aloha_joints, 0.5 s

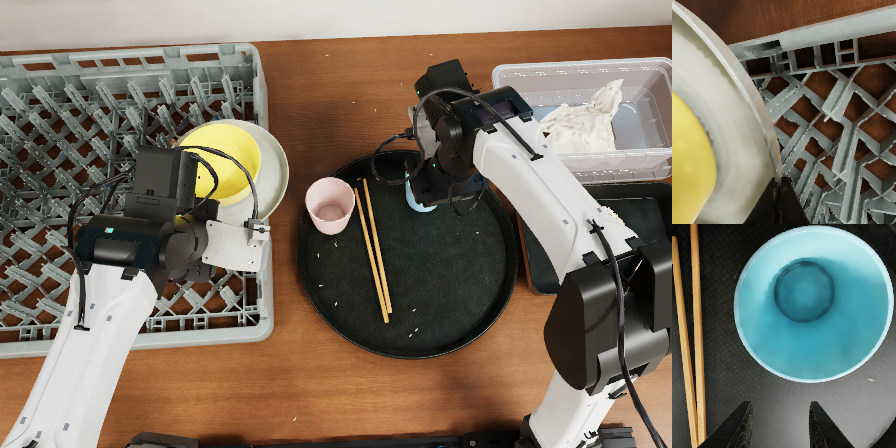R joints 17 110 93 -67 -2 6, 369 -131 122, 10 7 -99, 19 -98 -5, 28. L joints -11 77 64 -53 0 90, 304 192 170, 40 -8 -91, -90 18 -40, 2. Camera 28 28 885, 37 -1 -93, -5 -100 0
[-0.187, 1.337, 1.110, -0.933, -0.008, 1.577, 0.03, 0.295, 1.922, 1.615, -1.164, -0.031, 0.103, 0.30]

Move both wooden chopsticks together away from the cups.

[-0.187, 1.337, 1.110, -0.933, -0.008, 1.577, 0.00, 0.512, 1.665, 1.267, -0.948, 0.072, 0.354, 0.31]
